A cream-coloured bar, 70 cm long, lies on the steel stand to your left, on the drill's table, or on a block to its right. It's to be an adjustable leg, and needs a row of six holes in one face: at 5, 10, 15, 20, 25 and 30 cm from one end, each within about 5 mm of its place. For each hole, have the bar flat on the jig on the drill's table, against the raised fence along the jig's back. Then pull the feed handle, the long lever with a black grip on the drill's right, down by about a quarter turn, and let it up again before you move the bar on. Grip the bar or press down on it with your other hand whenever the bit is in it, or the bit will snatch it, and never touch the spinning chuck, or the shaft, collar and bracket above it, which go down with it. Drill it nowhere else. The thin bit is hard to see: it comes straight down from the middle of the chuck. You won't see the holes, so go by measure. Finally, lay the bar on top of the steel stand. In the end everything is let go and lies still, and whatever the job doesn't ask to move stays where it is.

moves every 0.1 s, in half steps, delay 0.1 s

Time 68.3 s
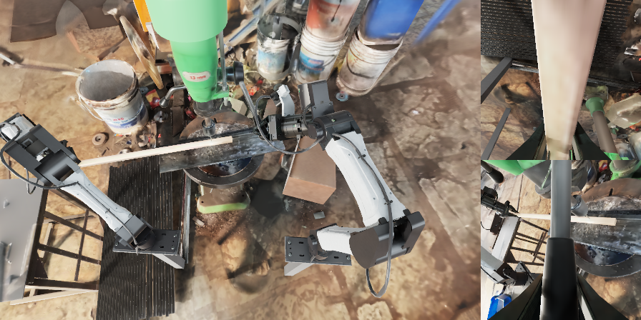C561 R508653360427560532567558545027 L344723365526596500477506597019

L453532491496506505490
L458532490496506505490
L461532490496506505490
L464532490495506506490
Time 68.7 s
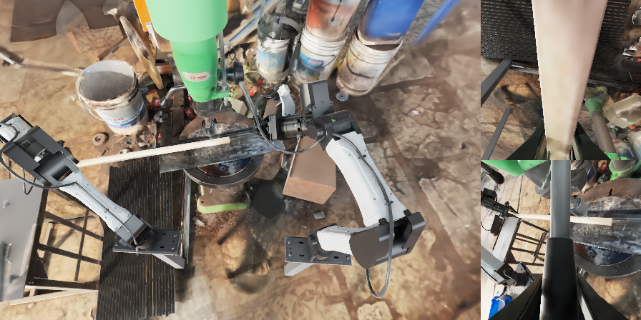C561 R508653360427560533568559545027 L342723365527596501478505597019

L465534491495504506490
R500502503 L468534491493504505490
L468534491493504505490
R500504503 L469530489493504505490
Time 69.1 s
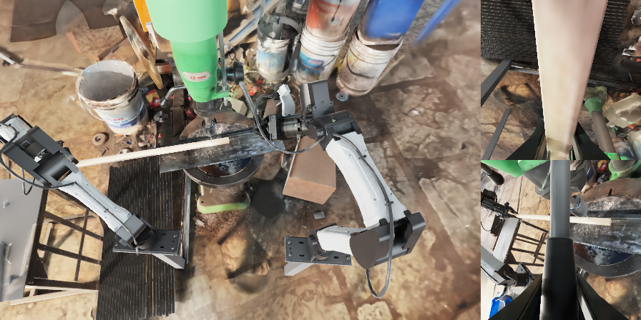C561 R508652360427560533568559544027 L341724365527596501478505597019

R500504503 L476522488493504505490
R500504503 L479516490493504508490
R500504503 L482512490493504508490
R500504503 L484510491493504508490
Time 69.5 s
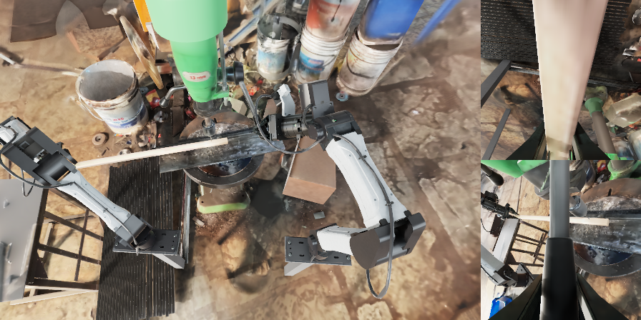C561 R508652360427560533568559544027 L340726365528596502478505597019

R500504503 L485510490493504508490
R500504503 L485508490493504508490
R500504503 L488506490493504508490
R500504503 L488504490492502506490
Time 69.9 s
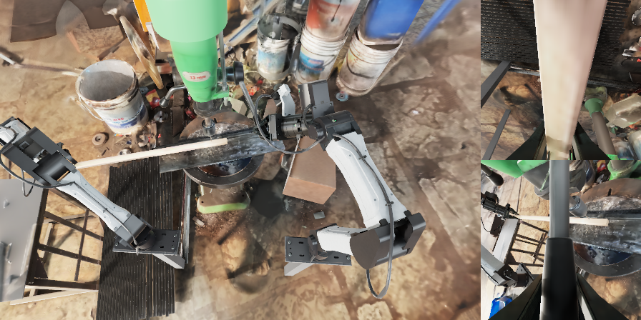C561 R508652360427560533568559544027 L339727365528596502478504598019

R500504503 L491502489493502505490
R500504503 L492502491493502505490
R500504503 L495500490496502505490
R500504503 L497500492
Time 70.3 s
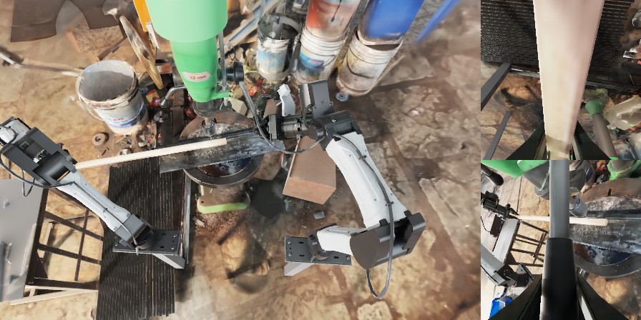C561 R508652360427560533568559544027 L339727365527596501479505598019

R500504503 L500500494
R500504503 L502498494
R500504503 L505498497
R500504503 L505498497
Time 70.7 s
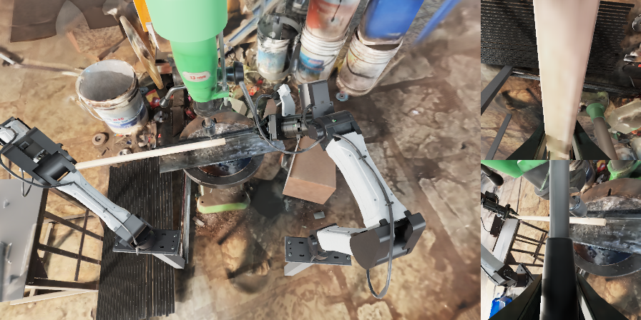C561 R508652360427560533568559544027 L337728364525597500479506598019

R500504503 L505498497
R500504503 L507498498
R500504503 L507498498
R500504503 L505498497
R500504503 L505498497
R500504503 L507498498
R500504503 L506498500
R500504503 L506498500
R500504503 L506498500
R502512504504498498490 L506498500
R500518506510498498490 L506498500
R499536513518496497490 L506498500
R500550518525494495490 L504498501
R498568530535492493490 L504498501
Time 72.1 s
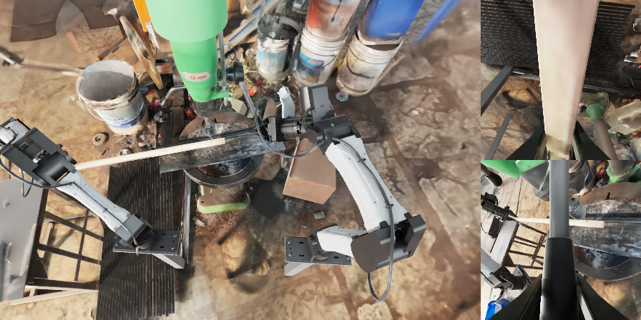C561 R508654360427558537568557546027 L337728364525597499478506597019

R497582540542488491490 L504498501
R495592554550488488490 L504498501
R495590564554486486490
R494586580561486484490
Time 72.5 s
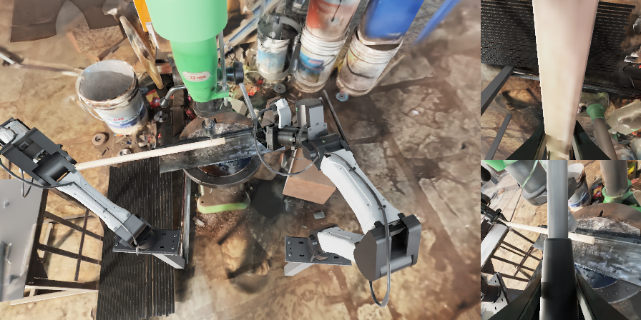C561 R508664365426550545567547557027 L337728363525597499478506597019

R494578590565488483490
R494566595568490482490
R494554598568490482490
R495540604570494481490
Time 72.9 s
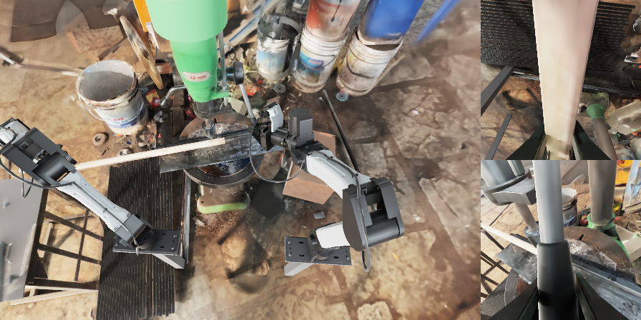C561 R506680382427535559567520572027 L337728363525597499478506597019

R494530608571496479490
R495514612571498477490
R493506621572502475490
R494490617572504475490
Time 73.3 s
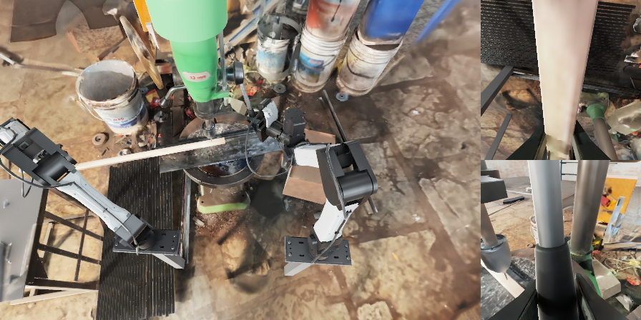C561 R504685399428516567567493574027 L337728363525597499478506597019

R495482612569508475490
R498474594561508476490
R499472581557510478490
R501474559547508480490
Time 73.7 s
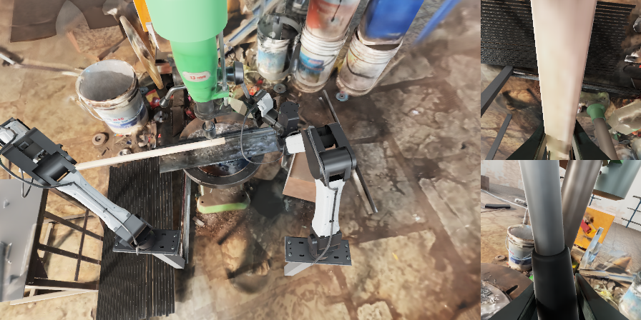C561 R502684415430501572568472567028 L337728363524597499478506597019

R503476545540508482490
R504482530531506482490
R506486521526504483490
R508498497514502483490
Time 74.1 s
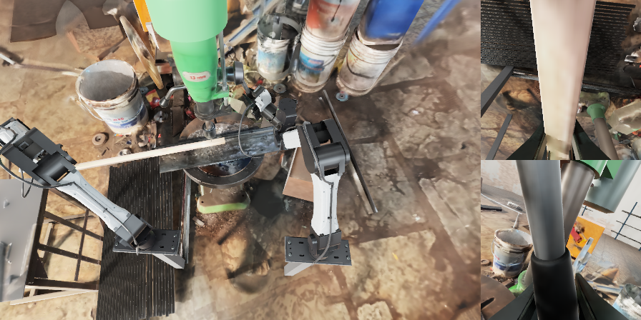C561 R502682421432493573569462561027 L337728363524597499479506598019

R508506478503500484490
R513518442485496487490
R515526410468494491490
R517522383454490495490
